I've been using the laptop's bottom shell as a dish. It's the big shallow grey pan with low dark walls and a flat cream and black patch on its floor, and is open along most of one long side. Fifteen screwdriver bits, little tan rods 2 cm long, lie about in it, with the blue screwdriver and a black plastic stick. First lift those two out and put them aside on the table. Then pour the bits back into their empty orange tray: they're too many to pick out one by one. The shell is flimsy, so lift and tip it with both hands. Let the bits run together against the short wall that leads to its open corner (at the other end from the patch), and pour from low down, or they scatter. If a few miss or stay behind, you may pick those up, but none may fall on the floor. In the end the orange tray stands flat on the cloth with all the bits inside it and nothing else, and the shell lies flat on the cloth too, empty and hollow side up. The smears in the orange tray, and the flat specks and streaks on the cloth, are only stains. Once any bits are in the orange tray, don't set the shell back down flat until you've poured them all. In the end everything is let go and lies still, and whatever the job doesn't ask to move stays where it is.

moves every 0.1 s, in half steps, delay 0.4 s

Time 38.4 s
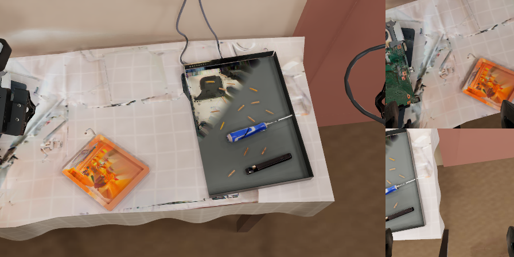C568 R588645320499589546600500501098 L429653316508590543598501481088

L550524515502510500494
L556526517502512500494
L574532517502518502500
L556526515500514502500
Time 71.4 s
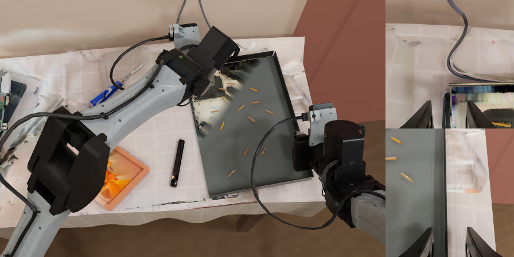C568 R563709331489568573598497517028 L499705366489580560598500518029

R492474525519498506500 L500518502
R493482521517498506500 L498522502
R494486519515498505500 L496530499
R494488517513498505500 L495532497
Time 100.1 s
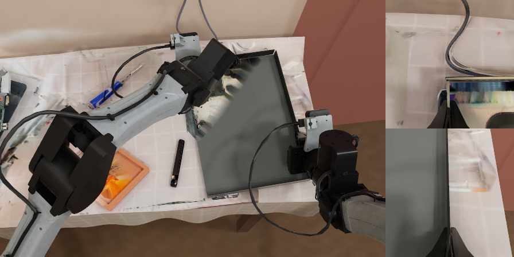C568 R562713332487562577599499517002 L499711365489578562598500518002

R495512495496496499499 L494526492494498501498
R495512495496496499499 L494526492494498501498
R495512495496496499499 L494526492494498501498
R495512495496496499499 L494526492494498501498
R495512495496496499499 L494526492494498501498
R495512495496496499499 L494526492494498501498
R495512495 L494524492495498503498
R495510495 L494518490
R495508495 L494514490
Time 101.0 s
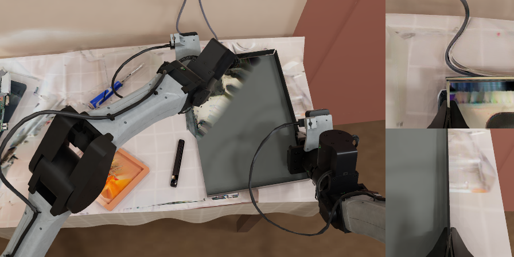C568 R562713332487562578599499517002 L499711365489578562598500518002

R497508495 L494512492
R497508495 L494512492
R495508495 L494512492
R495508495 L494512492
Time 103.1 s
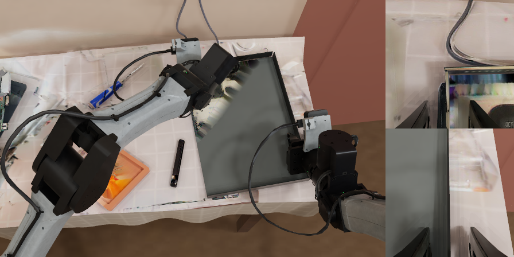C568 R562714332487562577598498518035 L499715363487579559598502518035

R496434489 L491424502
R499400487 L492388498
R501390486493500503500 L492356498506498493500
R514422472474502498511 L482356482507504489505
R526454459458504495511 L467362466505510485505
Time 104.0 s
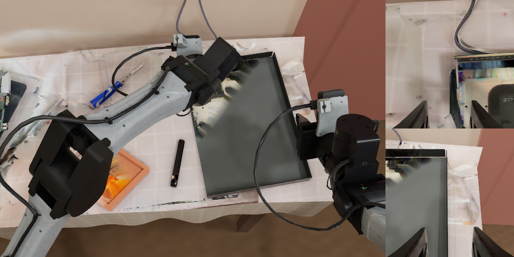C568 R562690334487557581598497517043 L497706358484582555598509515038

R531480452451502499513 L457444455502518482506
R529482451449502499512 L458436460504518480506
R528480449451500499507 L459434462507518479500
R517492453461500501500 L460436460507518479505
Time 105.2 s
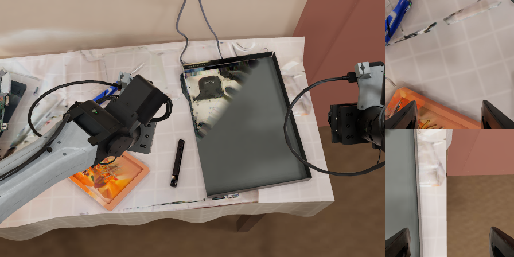C568 R576677328498585553599495512068 L472695323500591542598508481057

R492500482492500506500 L471468463501514488500
R492500482492500506500 L476470470501512488505
R492500482492500506500 L479474475501510488505
R493498484493500505500 L477476474501508488500
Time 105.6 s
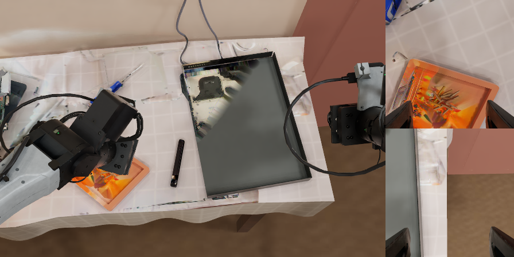C568 R576678328498585552599496512068 L464693312505593537595506471063

R496496491 L482474480503506488500
R497494495 L487474487505504489500
R498494500 L490476490505502489500
R498494500 L489476493507500489500
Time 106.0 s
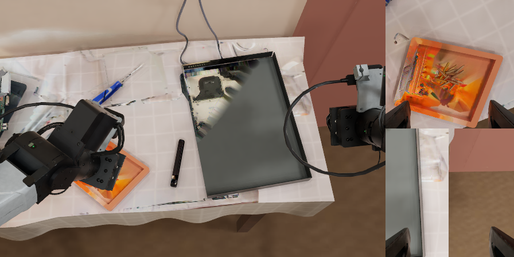C568 R576678326496587550599497512068 L459692305508594532593504463068

R498494502 L489474493507500487500
R498494502 L491474496507500487500
R500494502 L491476496507500487500
R498494502 L496478501507498487500
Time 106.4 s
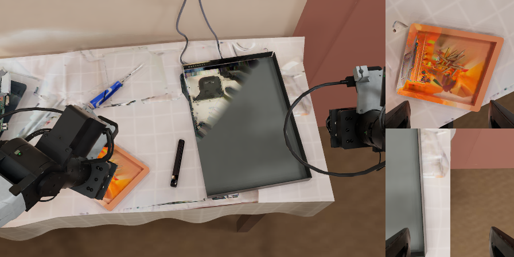C568 R576679325496587549599498513068 L456691301509595529591504459068

R498494502 L499478504509498488500
R500494502 L502478509509496488500
R500494502 L504476511509496488500
R498494502 L504476511509494488500
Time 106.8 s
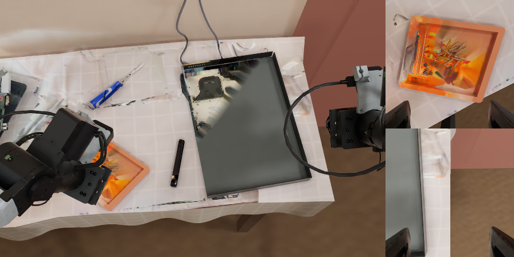C568 R576678325496587549599498513068 L454691299510595528590503457068

R500494502 L503476513511494488500
R500494502 L503476513511494486500
R500494502 L505476513511494486500
R500494502 L505476513511494486500
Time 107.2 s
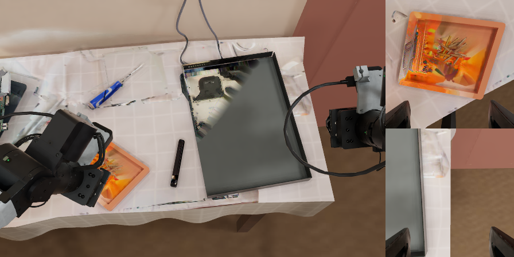C568 R576678325496587549599498513068 L454691298510596527590503456068

R500496502 L505476513511494486500
R500496502 L505476513511494486500
L505476515511494486500
L505478515511494488500
L506486512506496491500
L506490510505496495500
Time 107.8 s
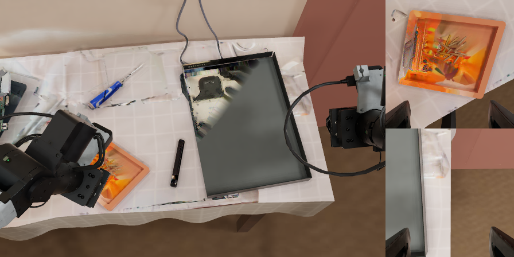C568 R575678325496587549599498512068 L454691298510596527590503456068

L504492509505496495500
L504492511505496495500
L504490509503496495500
L504490509503496495500
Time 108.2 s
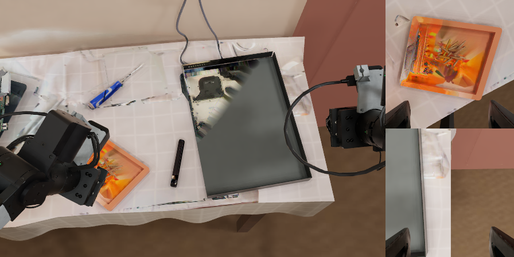C568 R575678325496587549599498512068 L454689298513595530590502457068

L504492509505496495500
L504490511505496495500
L504492511505496495500
L504492509505496495500
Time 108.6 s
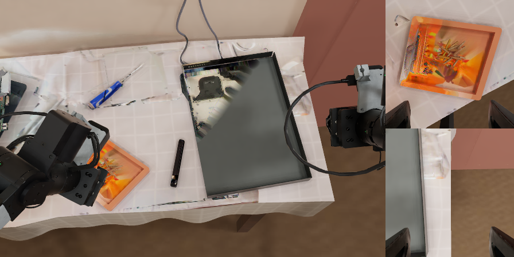C568 R575678325496587549599498512068 L454689298513595530590501457068

L504490509505496495500
L504492509505496495500
L504492509503496495500
L504492509503496495500
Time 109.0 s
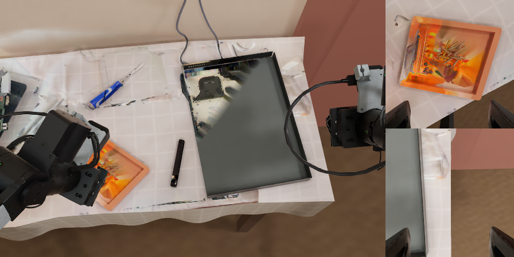C568 R575678325496587549599498512068 L454689298513595530590501457068

L504492509505496495500
L504492509505496495500
L504492511505496495500
L504492509505496495500
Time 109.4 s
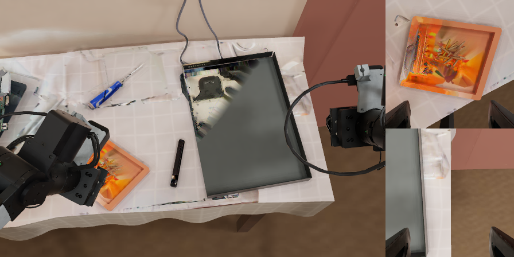C568 R575678325496587549599498512068 L454689298513595530590501457068

L504492509503496495500
L504492509505496495500
L504492509505496495500
L504492509505496495500
done
